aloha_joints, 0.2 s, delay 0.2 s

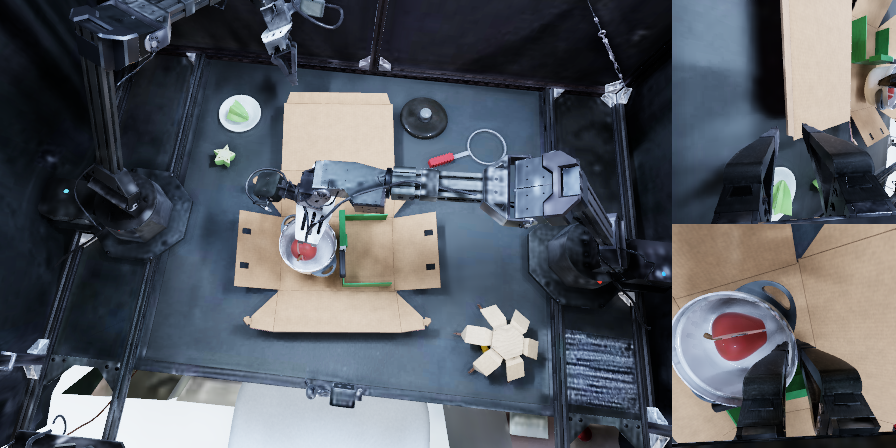R joints -1 40 -33 -1 75 6, 9 93 73, 2 12 -99, 99 -12 0, 5. L joints 65 30 -9 -36 89 57, 319 173 100, -51 -41 -75, -80 -9 59, 23. Camera -243 30 897, 29 2 -96, 10 -99 1
[1.141, 0.520, -0.162, -0.630, 1.546, 1.001, 0.36, -0.011, 0.693, -0.569, -0.015, 1.304, 0.110, 0.08]

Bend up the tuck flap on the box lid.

[1.129, 0.518, -0.129, -0.634, 1.515, 1.011, 0.37, -0.006, 0.656, -0.519, -0.022, 1.254, 0.110, 0.00]
